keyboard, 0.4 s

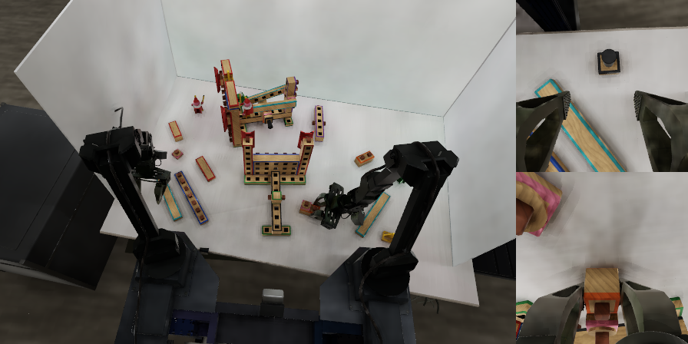R 199 980 411, -48 86 14, -32 -2 -95, 31. L -347 910 422, -7 87 -49, -98 4 19, 61. Camera 996, 1 87 50, 100 -1 0

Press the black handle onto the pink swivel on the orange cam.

R> x31 L> a4 f7 s5 q1 j1
